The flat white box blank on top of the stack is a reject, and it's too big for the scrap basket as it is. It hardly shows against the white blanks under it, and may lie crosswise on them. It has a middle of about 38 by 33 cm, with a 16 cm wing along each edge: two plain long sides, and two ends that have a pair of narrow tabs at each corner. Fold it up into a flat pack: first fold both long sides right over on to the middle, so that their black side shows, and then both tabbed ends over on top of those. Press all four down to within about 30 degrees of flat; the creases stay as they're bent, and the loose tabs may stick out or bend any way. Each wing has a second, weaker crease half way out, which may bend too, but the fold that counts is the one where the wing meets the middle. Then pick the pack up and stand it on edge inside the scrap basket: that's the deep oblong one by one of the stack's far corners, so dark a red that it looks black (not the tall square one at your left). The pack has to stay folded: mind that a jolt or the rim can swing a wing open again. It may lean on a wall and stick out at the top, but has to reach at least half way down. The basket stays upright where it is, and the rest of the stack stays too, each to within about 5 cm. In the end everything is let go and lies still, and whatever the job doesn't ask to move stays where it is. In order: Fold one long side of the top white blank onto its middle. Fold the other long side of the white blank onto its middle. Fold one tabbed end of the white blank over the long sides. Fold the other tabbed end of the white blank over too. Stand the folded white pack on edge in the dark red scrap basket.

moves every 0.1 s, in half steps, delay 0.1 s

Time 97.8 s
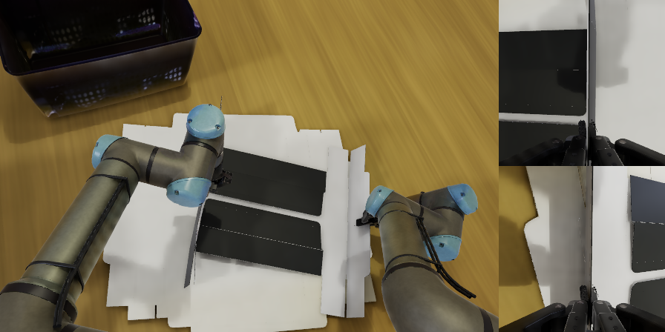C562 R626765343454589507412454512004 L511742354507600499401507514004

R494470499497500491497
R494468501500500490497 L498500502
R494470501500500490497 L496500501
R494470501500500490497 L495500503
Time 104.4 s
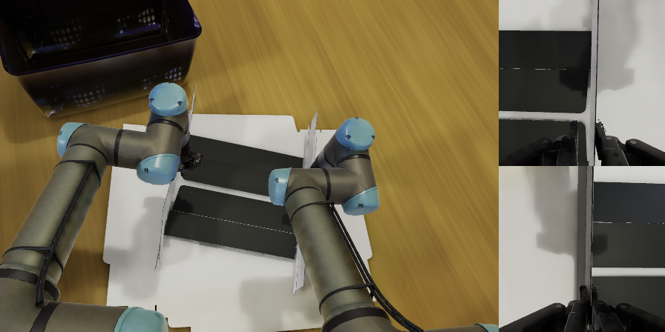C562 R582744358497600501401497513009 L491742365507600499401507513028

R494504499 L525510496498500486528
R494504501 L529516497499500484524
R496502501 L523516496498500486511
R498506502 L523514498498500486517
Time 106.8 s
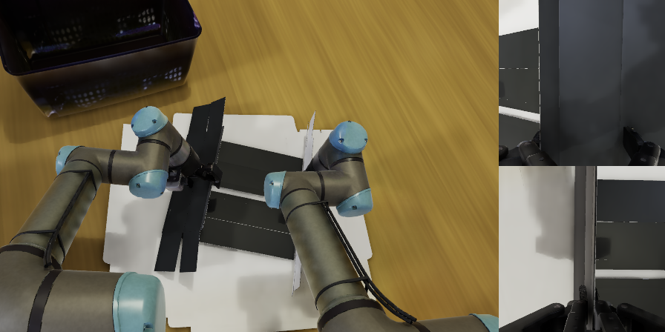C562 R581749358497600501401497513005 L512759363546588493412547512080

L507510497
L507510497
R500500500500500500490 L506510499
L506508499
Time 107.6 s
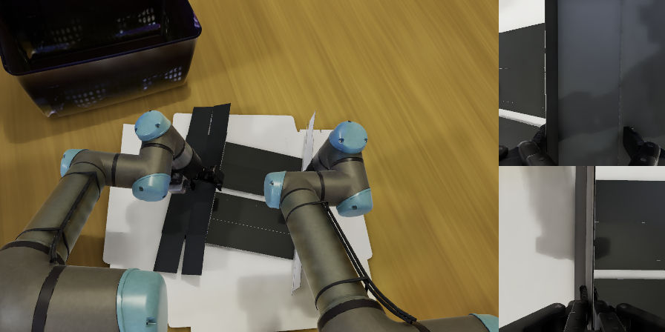C562 R581749358497600501401497514004 L513762362546588493412547512080

L504506499
L504506499
L504504499
L504504499
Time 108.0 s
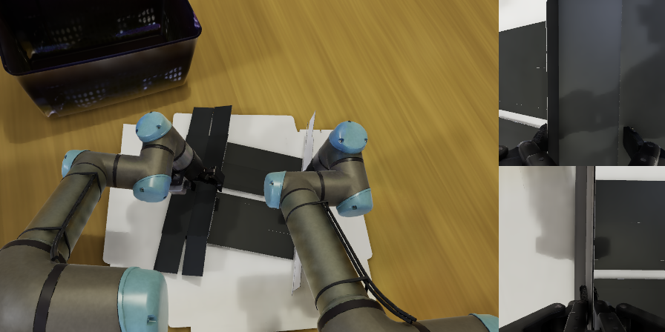C562 R581749358497600501401497514004 L514763362546588493412547512080

L504504499
L504506499
L504504499
L504504499
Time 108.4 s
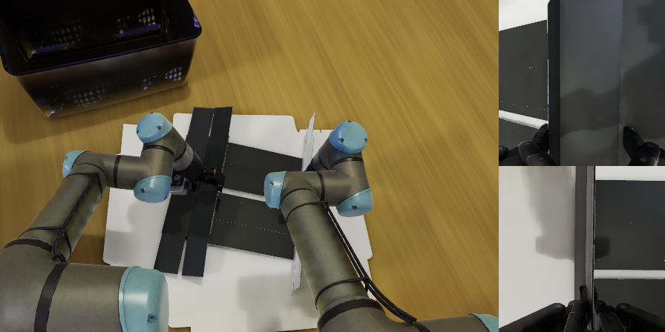C562 R581749358497600501401497514004 L514764362546588493412547512080

L504504499
L504506499
L505506497
L504504499
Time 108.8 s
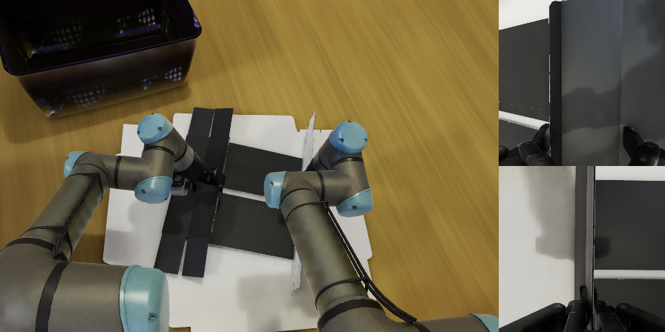C562 R581749358497600501401497514004 L514765362546588493412547512080

hold
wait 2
L507494497
L509490497
L521492495
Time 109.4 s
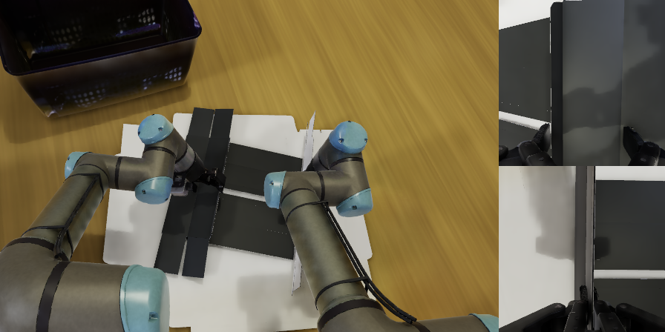C562 R581749358497600501401497514004 L515765362546588493412547512080

L529492497
L535496496
L527498498
L529500497
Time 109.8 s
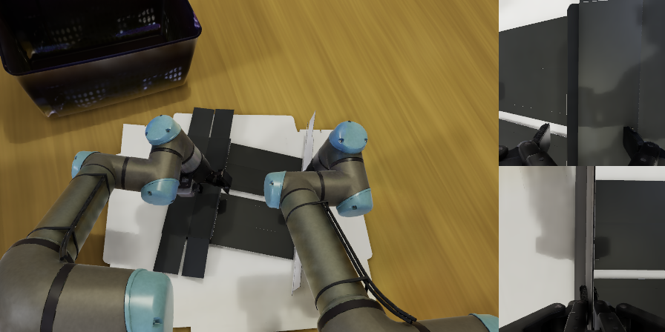C562 R581749358497600501401497514004 L520764361546588493412547512080

L531500497
L535500496
L531500497
L529498497
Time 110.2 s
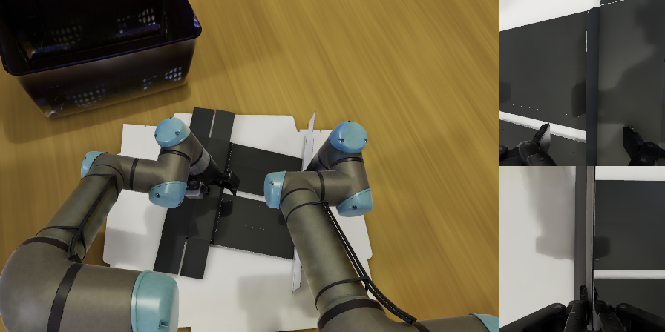C562 R581749358497600501401497514004 L525764360546588493412547512080

L525498498
L523498498
L520498499
L521498497
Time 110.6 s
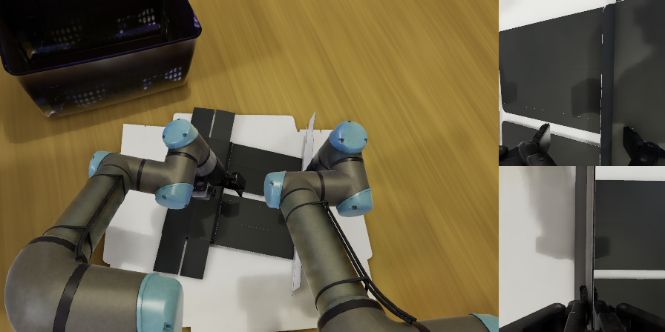C562 R581749358497600501401497514004 L529764360546588493412547512080

L518498499
L514498498
L512498500
L512498498
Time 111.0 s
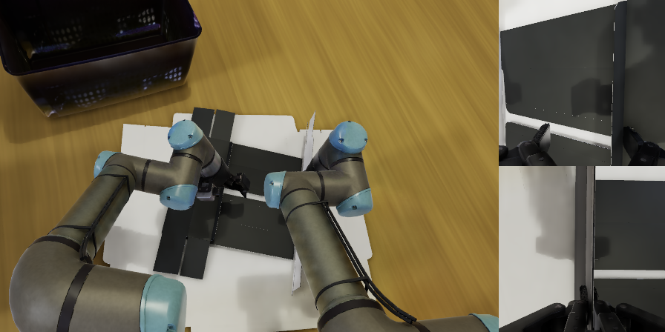C562 R581749358497600501401497514004 L532764359546588493412547512080

L514498500
L512498500
L512500500
L511500498
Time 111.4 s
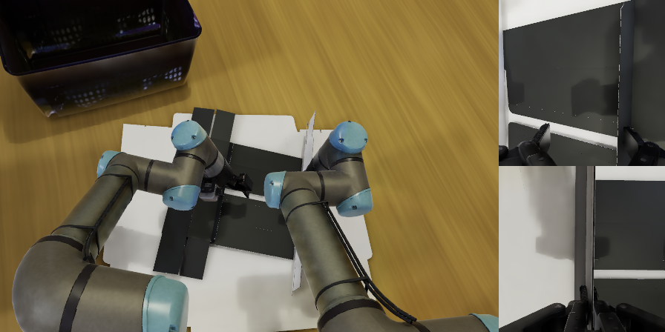C562 R581749358497600501401497514004 L534764359546588493412547512080

L510498500
L508498499
L508498499
L508500499
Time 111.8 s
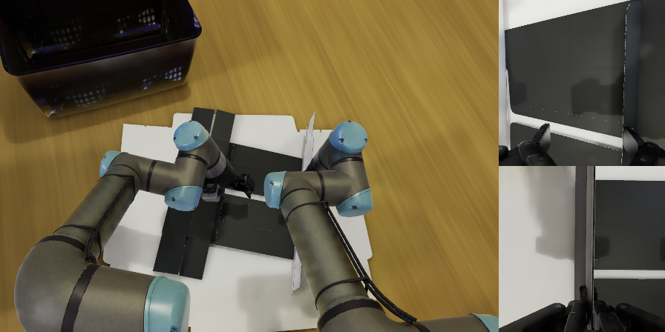C562 R581749358497600501401497514004 L535764359546588493412547512080

L506500499
L506498499
L508498499
L508498499
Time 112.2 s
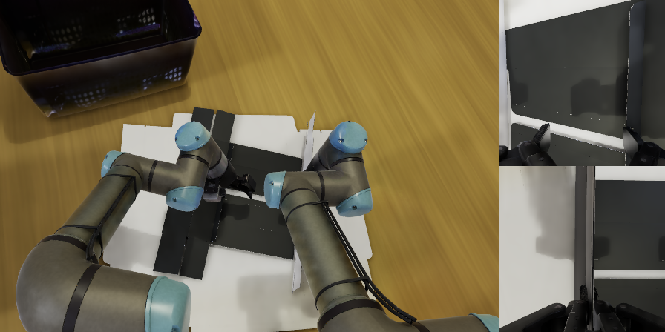C562 R581749358497600501401497514004 L536764359546588493412547512080

L508498499
L506498499
L508498499
L506498501
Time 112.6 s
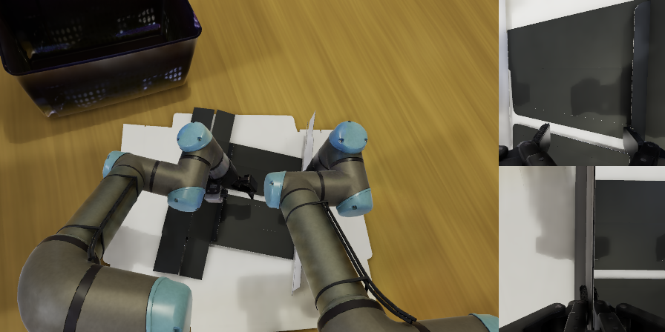C562 R581749358497600501401497514004 L537764359546588493412547512080

L506498501
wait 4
L497488495
L493478491
L490470488
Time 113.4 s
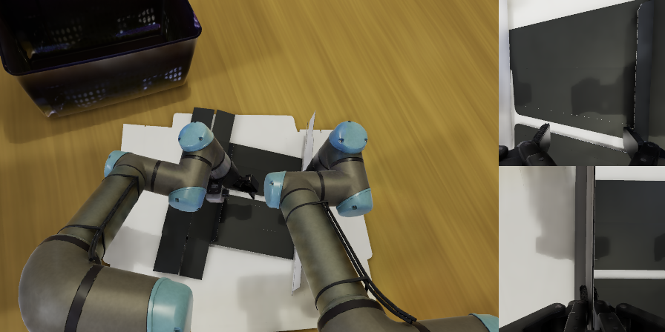C562 R581749358497600501401497514004 L537763358546588493413547512080

L488470488
L488470488
L488468486
L490468486
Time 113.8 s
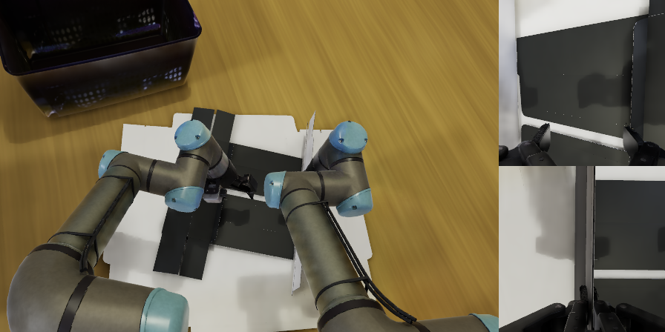C562 R581749358497600501401497514004 L535757356546588493413547512080

L491474490
L492476488502500500500
L490476486504502501500
L489470484506504503500
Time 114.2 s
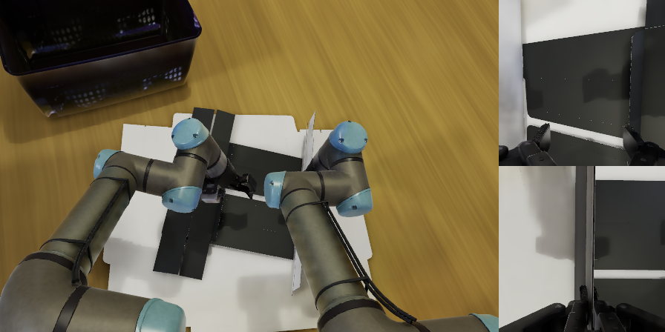C562 R581749358497600501401497514004 L534753354546588494413547513080

L488470486506506503500
L489474484503506505500
L491478480511514508500
L492480476518522513500
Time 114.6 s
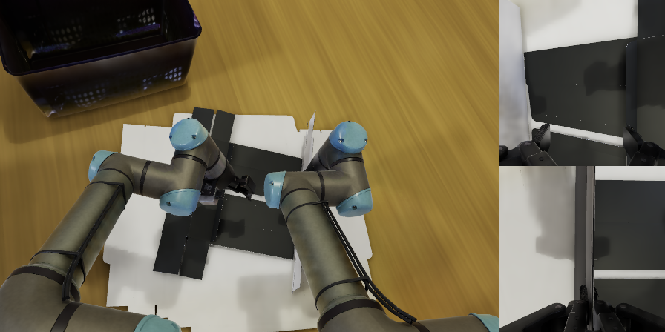C562 R581749358497600501401497514004 L532749351544590494412544518080

L495484481516520511500
L497488481518522513500
L497492479520524516500
L497490471525532520500
